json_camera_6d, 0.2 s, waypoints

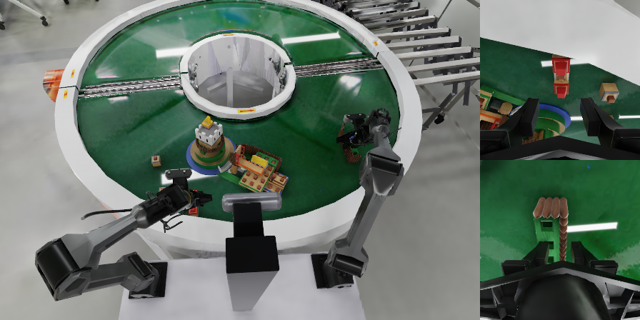R 459 -60 1104, -3 35 94, -99 8 -7, 32. L -168 134 873, -2 18 98, -100 8 -4, 51. Camera 920, 1 -57 -82
{"right": {"position": [0.459, -0.060, 1.104], "rotation": [0.097, 0.934, -0.344, -0.995, 0.079, -0.066], "gripper": 0.032}, "left": {"position": [-0.168, 0.134, 0.873], "rotation": [0.084, 0.980, -0.181, -0.996, 0.079, -0.036], "gripper": 0.051}}

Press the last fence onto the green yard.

{"right": {"position": [0.459, -0.060, 1.104], "rotation": [0.098, 0.935, -0.340, -0.995, 0.080, -0.067], "gripper": 0.000}, "left": {"position": [-0.168, 0.133, 0.873], "rotation": [0.094, 0.978, -0.187, -0.995, 0.088, -0.038], "gripper": 0.051}}
